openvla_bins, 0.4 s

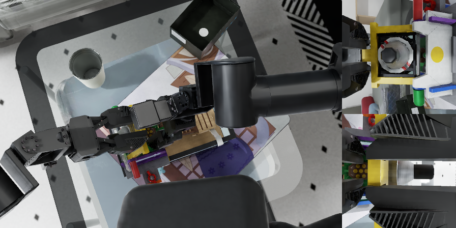R -52 44 1032, -47 33 82, -33 -93 19, 25. L -69 27 924, 83 -17 54, -32 -92 21, 22. Camera 1174, 0 -21 -98

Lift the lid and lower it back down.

128 129 130 128 128 128 0 128 128 128 128 128 128 0
